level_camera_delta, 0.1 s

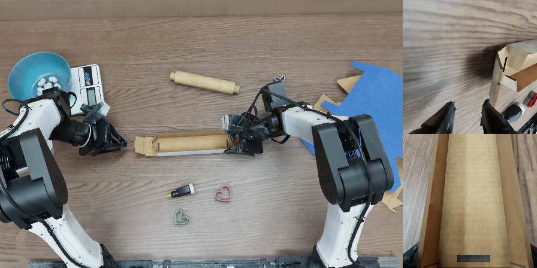R 61 883 313, -75 66 -6, -7 2 100, 55. L -226 852 293, 64 76 2, 75 -64 14, 19. Camera 900, -1 93 36, 100 1 0

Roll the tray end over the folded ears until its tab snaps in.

R500500500500500500497 L498524500507504497499
